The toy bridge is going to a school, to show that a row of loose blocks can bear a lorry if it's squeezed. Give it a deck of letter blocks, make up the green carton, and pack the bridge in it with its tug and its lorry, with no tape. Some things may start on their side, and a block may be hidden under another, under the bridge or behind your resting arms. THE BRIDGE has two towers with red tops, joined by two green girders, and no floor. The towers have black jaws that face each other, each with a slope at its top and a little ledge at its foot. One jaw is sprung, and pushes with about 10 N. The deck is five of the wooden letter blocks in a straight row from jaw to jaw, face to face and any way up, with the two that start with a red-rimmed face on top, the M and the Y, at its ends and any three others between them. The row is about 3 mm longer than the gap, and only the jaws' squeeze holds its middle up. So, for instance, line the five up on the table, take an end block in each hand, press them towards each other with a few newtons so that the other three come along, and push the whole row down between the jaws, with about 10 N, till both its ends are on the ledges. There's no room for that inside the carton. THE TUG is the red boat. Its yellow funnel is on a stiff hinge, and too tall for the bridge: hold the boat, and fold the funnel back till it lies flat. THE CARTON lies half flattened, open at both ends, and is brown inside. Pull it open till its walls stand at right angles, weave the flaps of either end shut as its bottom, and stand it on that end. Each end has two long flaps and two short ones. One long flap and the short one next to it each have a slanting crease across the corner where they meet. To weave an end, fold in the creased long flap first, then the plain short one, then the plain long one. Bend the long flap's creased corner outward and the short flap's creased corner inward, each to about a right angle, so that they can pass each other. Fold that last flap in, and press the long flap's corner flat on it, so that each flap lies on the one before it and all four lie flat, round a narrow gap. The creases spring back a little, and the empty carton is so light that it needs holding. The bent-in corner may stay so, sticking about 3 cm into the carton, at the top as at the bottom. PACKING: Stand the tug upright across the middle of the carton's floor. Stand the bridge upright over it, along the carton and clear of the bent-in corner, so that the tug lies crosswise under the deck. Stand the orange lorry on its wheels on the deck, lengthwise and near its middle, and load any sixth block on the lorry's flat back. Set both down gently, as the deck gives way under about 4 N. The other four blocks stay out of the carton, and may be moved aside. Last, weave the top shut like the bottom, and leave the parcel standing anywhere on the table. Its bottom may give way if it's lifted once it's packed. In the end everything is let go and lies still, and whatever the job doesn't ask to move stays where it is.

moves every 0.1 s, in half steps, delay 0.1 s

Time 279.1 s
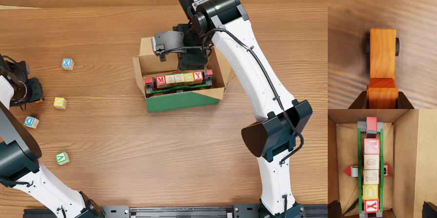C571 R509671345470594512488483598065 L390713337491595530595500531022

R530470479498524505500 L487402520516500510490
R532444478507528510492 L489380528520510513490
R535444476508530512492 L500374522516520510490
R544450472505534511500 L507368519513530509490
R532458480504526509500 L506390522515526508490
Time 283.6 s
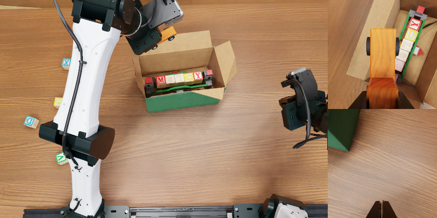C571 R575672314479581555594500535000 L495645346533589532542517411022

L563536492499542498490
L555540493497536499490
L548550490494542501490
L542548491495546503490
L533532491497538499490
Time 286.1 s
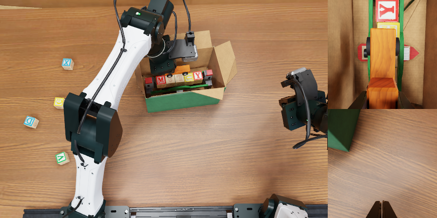C571 R575672314479581555594500535000 L503686346531595506513502401022

L511518490
L511514490
L511510490
L511510490
L510508493
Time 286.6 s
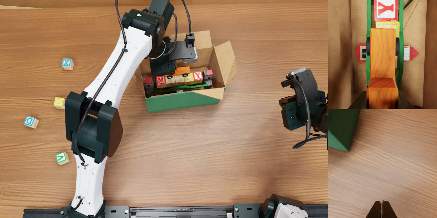C571 R575672314479581555594500535000 L504688345531595505512501401022

L509504496
L505502497
hold
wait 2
L501506502
L502510504
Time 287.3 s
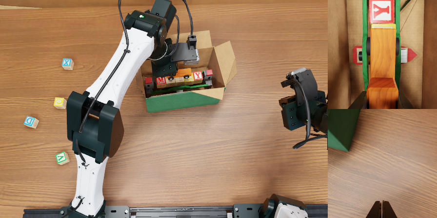C571 R575672314479581555594500535000 L505689345531595505511501401022

L499516503
L498518501
L498512501
L498508501
L500508500
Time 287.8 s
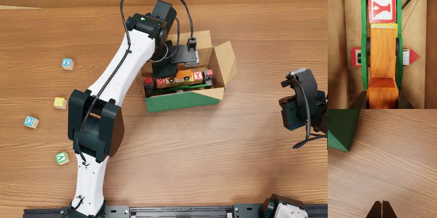C571 R575672314479581555594500535000 L505692345531595504511501401022

L500510500
L499508498
hold
hold
L500496500
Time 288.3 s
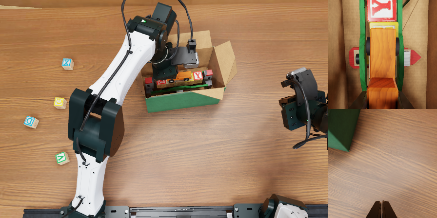C571 R575672314479581555594500535000 L505694345531595504511500401022

L501494502
L499494503
L499496503
L499496503
L499496503
L499496503
L499496503
L499496503
L499496503
L499496503
L499496503500500500529
L499496503500502500529
L499496503500502500518
hold
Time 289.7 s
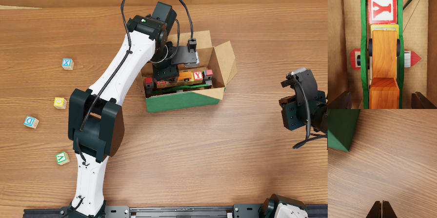C571 R575672314479581555594500535000 L505693346532595504510501401049

hold
L500504500
L504486507504500500500
L505468515508500498500
L502450508506500499500
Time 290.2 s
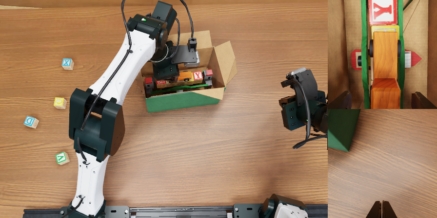C571 R575672314479581555594500535000 L506692346532595505510502400049

L497442499503500501500
L495424494498500501500
L496406495498500501500
L499434503
L504470509
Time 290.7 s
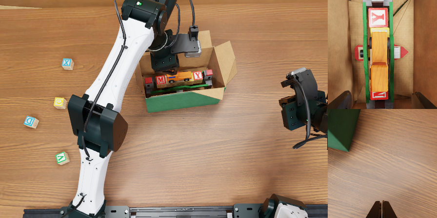C571 R575672314479581555594500535000 L505675345532595504510501400049

hold
L500508500
hold
hold
hold
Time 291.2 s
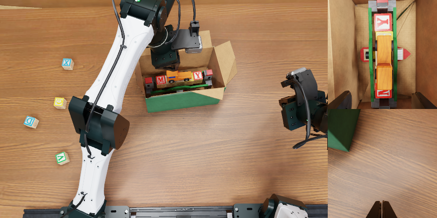C571 R575672314479581555594500535000 L505675346532595504510501400049

hold
L483452497504482498500
L467406496509466496500
L446408490508454498500
L421426485503446501500
L427452482498458505500
L423468488502460504500
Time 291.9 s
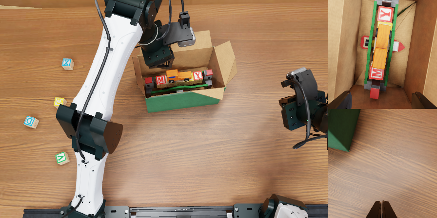C571 R575672314479581555594500535000 L497664343531594510530500405049

L418484487502462504500
L411482486502460504500
L405478484506462504500
L407484483506464504500
L403494478504464503500
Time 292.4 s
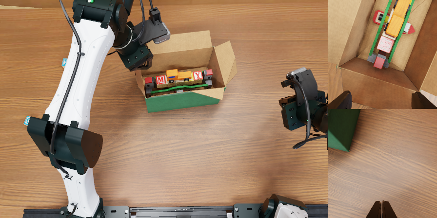C571 R575672314479581555594500535000 L483664341529595514548498412049

L428494484504474503500
L430498483504474505500
L425502483506474504500
L409504478504470505500
L427498482504476505500
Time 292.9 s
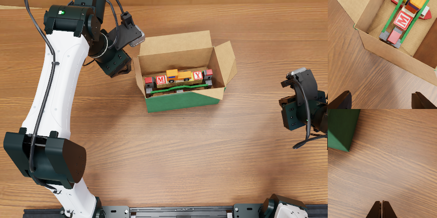C571 R575672314479581555594500535000 L467666339526595519564498423049

L431500482506478504505
L427506482505476502505
L411510477504472503500
L408512476504472503500
L413514476505472502500
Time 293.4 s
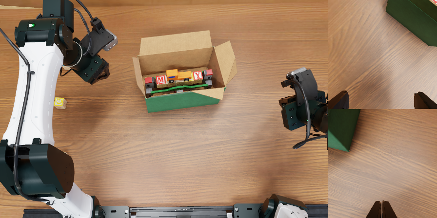C571 R575672314479581555594500535000 L451670337522595523575499434054

L413514476505472502500
L443506479504482500500
L446508480503482501500
L440514482505480502500
L423520480505474502500
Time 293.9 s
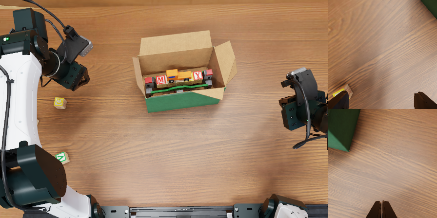C571 R575672314479581555594500535000 L437675335518595527585499447054

L446512480505480502500
L450520480501480502500
L451530482500478500500
L437544480497472499500
L448540481496474500500
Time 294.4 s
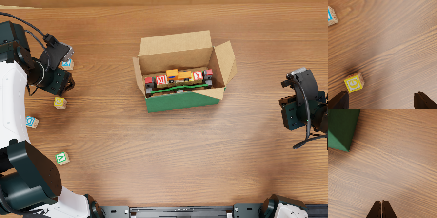C571 R575672314479581555594500535000 L424681333514594530591499459054

L451550482496472500500
L448564481496470500500
L440576473493466499500
L456560473493472499500
L469558477494472501500
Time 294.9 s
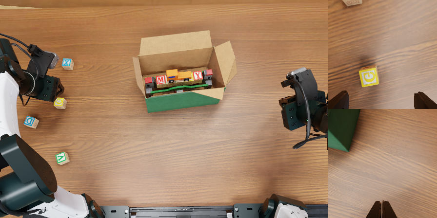C571 R575672314479581555594500535000 L414691332510594532597498475054

L481554483496474502500
L481556480494472501500
L482552477493474499500
L483546479494476501500
L485538478494480501500
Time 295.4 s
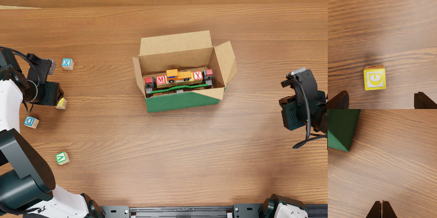C571 R575672314479581555594500535000 L412698332507594534599498486054

L489532486495484503500
L488528493497488504500
L489526492497492504500
L492526493497494504500
L493526495497494504500
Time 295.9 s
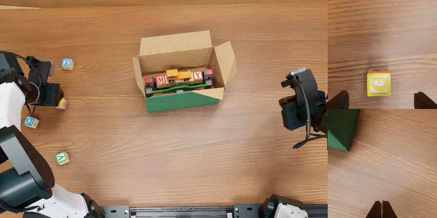C571 R575672314479581555594500535000 L411701333505593536599499490054

L493524495497494504500
L497522488495496503500
L497518486495496503500
L497516486495496503500
L497516486495496503500
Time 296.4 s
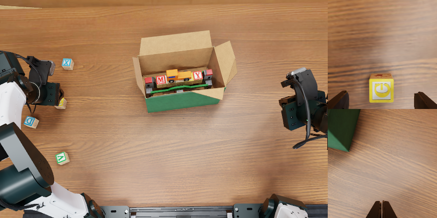C571 R575672314479581555594500535000 L410702334505593537599499490054

L497516486495496503500
L497512490496496502500
L497506495
L496502497
hold
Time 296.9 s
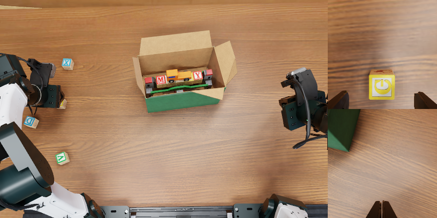C571 R575672314479581555594500535000 L410704332503594535600500491054

hold
hold
L499520498
L499536498
L499544494
L501542493
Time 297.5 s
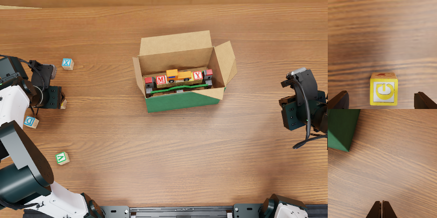C571 R575672314479581555594500535000 L410709332503593535600500492054

L499532494
L497524495
L498520496
L496520497
L498520496
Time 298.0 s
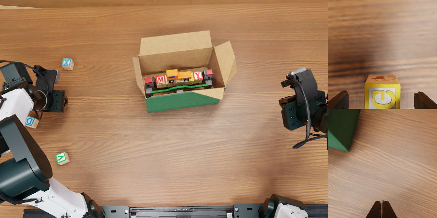C571 R575672314479581555594500535000 L410714332503594535600500492054

L498520496
L498516496
L497512499
L497508499
L497506499
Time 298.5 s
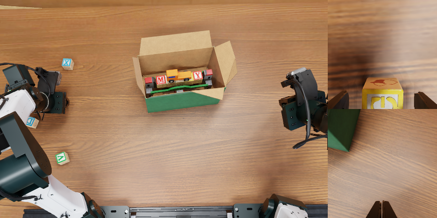C571 R575672314479581555594500535000 L410716332503594535600500492054

L496504497
L498504496
L498504496
hold
hold
hold
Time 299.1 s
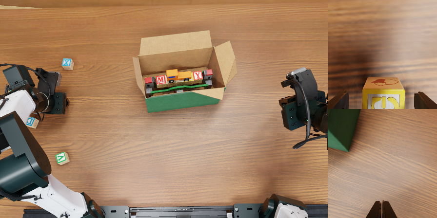C571 R575672314479581555594500535000 L410717331503594535600500492054

hold
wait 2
L501500502500500500460
L501500502500500500460
L501498502500500500479
L501498502501500502484
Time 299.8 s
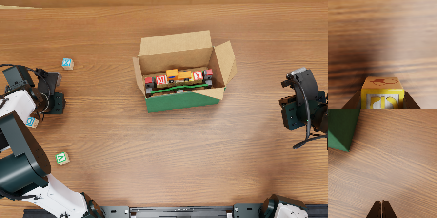C571 R575672314479581555594500535000 L410717331503594534600500492029

L501498502501500502483
L501498502500500500484
hold
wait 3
L494450510507500505490
L490400520515500508490
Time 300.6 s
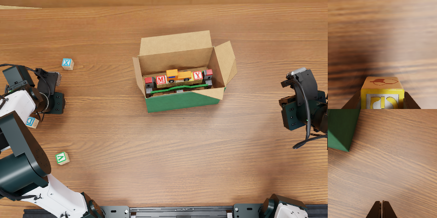C571 R575672314479581555594500535000 L409717331503594534600500492029

L500354527518516509490
L508316543524530513490
L504358540523528511490
L531370536522534509490
L560374522515540504490
